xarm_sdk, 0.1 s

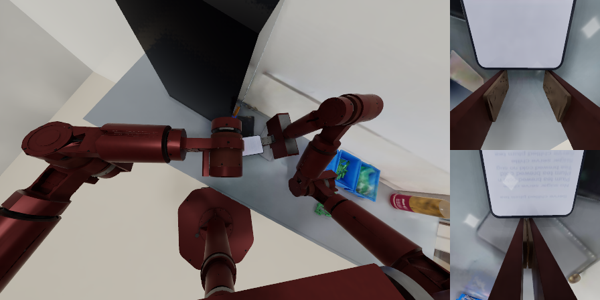R 493 -243 28, -1 10 -100, 100 6 -1, 0. L 479 -66 25, 1 -8 -100, -100 -7 0, 38. Base. Head -8 80. Camera 396 -11 531, 17 -11 -98, -10 -99 9
right.set_servo_cartesian([492.8, -243.3, 27.7, -179.7, -5.6, 93.3])
right.set_gripper_position(0)
left.set_servo_cartesian([479.4, -66.1, 24.6, 180.0, -4.7, -85.8])
left.set_gripper_position(440)
base.move(0.0, 0.0, 0.0)
head.move(-7.9, 79.9)

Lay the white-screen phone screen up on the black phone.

right.set_servo_cartesian([492.4, -242.9, 25.7, -179.6, -5.7, 93.2])
left.set_servo_cartesian([479.4, -68.7, 23.7, 180.1, -5.0, -86.1])
left.set_gripper_position(418)
base.move(0.0, -0.2, 0.0)
